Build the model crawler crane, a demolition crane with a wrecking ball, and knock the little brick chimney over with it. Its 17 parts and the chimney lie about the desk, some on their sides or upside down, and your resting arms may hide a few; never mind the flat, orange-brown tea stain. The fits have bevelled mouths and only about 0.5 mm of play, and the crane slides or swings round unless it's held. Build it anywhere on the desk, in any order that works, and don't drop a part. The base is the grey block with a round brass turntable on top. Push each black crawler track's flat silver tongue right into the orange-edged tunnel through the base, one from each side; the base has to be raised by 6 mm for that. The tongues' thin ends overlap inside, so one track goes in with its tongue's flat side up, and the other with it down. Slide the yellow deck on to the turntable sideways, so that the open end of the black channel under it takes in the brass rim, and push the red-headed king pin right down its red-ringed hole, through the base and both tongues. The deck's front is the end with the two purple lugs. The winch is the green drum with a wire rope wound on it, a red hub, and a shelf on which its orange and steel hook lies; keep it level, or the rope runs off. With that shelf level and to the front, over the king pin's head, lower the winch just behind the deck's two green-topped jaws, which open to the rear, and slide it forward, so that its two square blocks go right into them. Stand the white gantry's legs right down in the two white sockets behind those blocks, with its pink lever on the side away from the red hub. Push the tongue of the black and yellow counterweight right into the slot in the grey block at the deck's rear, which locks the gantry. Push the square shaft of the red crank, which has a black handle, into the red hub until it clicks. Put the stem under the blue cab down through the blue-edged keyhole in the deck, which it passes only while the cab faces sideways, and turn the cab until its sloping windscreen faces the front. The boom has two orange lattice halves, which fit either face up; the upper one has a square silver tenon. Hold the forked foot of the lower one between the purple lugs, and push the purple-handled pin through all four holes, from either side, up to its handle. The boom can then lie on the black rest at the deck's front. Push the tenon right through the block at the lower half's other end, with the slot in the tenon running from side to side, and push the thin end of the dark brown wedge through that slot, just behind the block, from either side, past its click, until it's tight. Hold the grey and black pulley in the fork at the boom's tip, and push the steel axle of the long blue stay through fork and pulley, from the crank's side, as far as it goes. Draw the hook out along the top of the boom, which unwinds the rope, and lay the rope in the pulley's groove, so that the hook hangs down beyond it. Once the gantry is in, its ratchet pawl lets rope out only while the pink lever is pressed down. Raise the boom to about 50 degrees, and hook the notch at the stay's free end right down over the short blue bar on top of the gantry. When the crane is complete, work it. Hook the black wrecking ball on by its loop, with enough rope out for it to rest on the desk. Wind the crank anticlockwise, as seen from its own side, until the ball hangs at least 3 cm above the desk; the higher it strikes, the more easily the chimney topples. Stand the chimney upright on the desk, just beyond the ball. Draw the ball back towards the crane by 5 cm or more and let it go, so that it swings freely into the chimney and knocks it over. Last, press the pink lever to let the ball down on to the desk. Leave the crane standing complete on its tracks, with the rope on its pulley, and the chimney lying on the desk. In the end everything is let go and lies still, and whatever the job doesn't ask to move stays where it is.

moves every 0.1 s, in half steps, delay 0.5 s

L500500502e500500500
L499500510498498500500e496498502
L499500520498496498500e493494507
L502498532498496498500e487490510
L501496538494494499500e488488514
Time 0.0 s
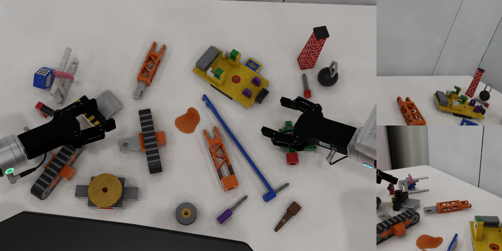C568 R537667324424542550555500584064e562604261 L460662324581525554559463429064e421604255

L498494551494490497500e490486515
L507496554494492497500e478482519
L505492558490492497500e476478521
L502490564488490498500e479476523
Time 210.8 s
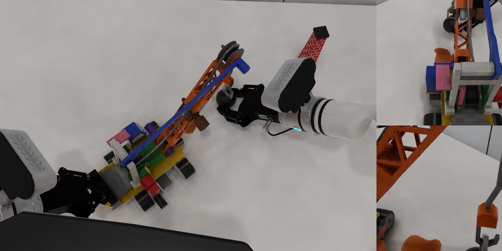C568 R518681338437564543556500583041e581587269 L462665291548579538564499423012e383589224

R498502496
hold
hold
hold
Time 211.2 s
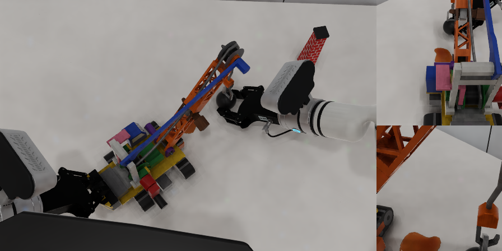C568 R518683338437565543556500583041e580588269 L462665291548579538564499423012e383589224

hold
R500502500
R500504500
R500502500498500500514
R498500500498500500512
R498500500500500498509
hold
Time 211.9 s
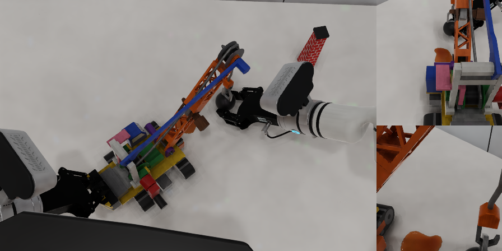C568 R517684338437564543556500583041e580588269 L462665291548579538564499423012e383589224

hold
R504502501
R508488497
R511474493
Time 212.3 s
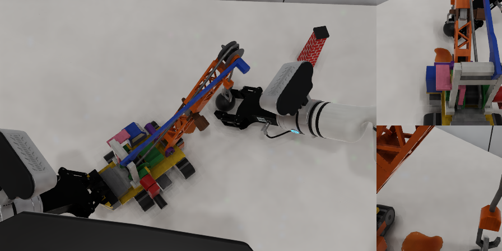C568 R517684338437565543556500583052e579588269 L462665291548579538564499423012e383589224

R527460472
R541454455
R537464425494504501478
R530478402488506503478
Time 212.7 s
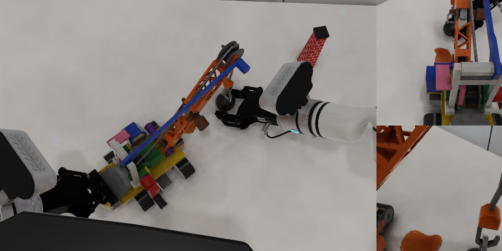C568 R517683338437565542556500583052e582587268 L462665291548579538564499423012e383589224

R506484388483508506486
R492484390479510507500
R474484390473510507500
R465484396471512508500
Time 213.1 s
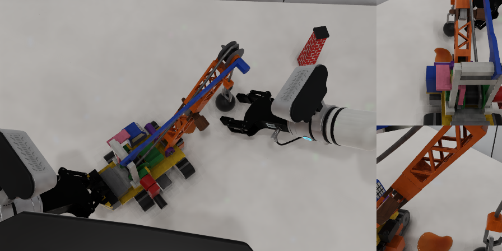C568 R521675328436565541556502583045e592580263 L462665291548579538564499423012e383589224

R453480401471512508500
R447484400469512508500
R434484411467512508500
R423486419465512508500
